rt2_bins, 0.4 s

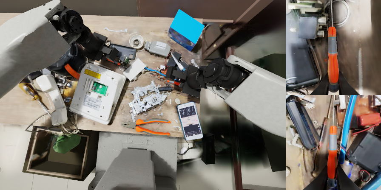R 432 -190 14, 5 22 -97, 98 -21 0, 13. L 536 149 13, -8 -19 -98, -91 42 -1, 14. Camera 328 -53 514, 10 5 -99, 7 -100 -4

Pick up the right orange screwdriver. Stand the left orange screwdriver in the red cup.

0 123 132 141 131 127 129 255 132 141 149 158 116 127 255
